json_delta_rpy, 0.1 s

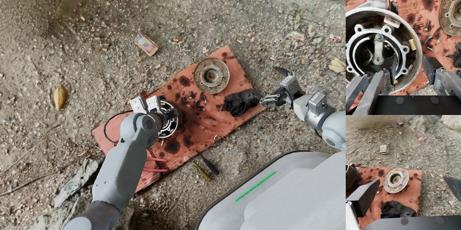R 308 -220 255, 82 10 -56, 12 -99 1, 101. L 393 70 94, 2 -42 -91, -23 -89 40, 40. Camera 281 149 1283, 9 -7 -99, -58 -81 0

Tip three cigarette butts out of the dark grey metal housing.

{"left": {"position": {"x": 1.0, "y": 4.6, "z": 4.4}, "rotation": {"roll": -1.6, "pitch": 0.4, "yaw": 0.1}, "grip": 0.00}}
